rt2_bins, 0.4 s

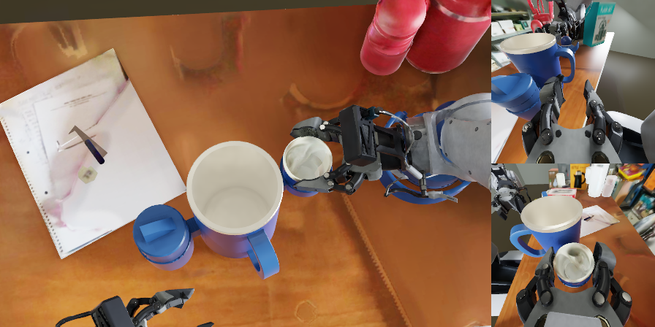R 470 -81 175, 3 97 -25, 100 -3 0, 70. L 277 67 164, 43 -90 -7, -90 -43 0, 36. Camera 203 9 977, 32 -2 -95, -7 -100 0

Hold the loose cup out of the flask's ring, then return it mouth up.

0 128 128 129 129 127 128 50 128 128 128 128 128 128 178
